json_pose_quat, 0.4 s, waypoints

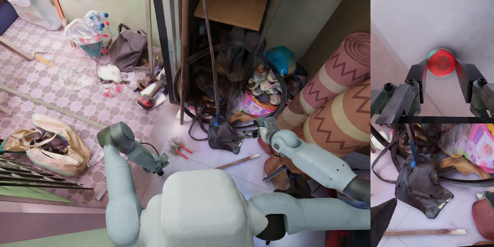R 420 -345 441, 54 12 -83, 27 -96 3, 101. L 297 197 81, 0 0 -100, -81 -58 0, 32. Camera 25 22 1514, 39 -1 -92, -8 -100 -2
{"right": {"position": [0.420, -0.345, 0.441], "rotation": [0.024, -0.948, -0.134, -0.287], "gripper": 0.101}, "left": {"position": [0.297, 0.197, 0.081], "rotation": [0.000, 0.890, -0.456, 0.000], "gripper": 0.032}}

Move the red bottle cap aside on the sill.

{"left": {"position": [0.298, 0.197, 0.073], "rotation": [-0.001, 0.892, -0.452, 0.000], "gripper": 0.020}}
